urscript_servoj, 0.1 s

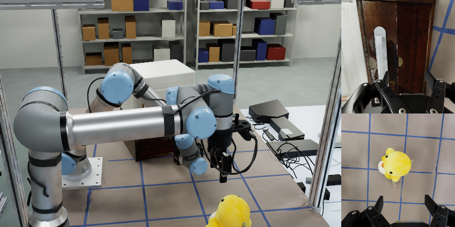R joints 93 -85 83 -90 -91 -2, 535 -220 344, 1 -2 -100, 7 -100 2, 87. L joints -97 -126 -99 -111 154 -70, 471 416 101, -26 95 -18, 5 -17 -98, 80. Camera 256 -1149 988, 12 90 -41, 99 -13 0
servoj([1.6229, -1.4909, 1.4422, -1.5676, -1.5890, -0.0286]) # right
rq_move(2) # right
servoj([-1.6993, -2.1925, -1.7316, -1.9402, 2.6949, -1.2179]) # left
rq_move(23) # left

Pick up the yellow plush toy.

rq_move(0) # right
servoj([-1.6886, -2.1837, -1.7115, -1.9619, 2.6537, -1.2895]) # left
rq_move(22) # left
